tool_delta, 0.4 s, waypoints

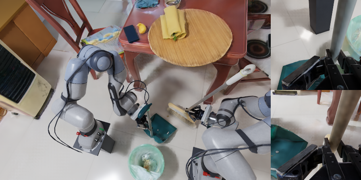R 221 1257 507, -81 28 51, 50 -10 86, 19. L -69 1205 360, 63 51 -59, -68 -2 -74, 19. Camera 1498, -13 86 50, 99 15 0

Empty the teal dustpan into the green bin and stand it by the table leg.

R495495500501499499481 L477493521502500502481
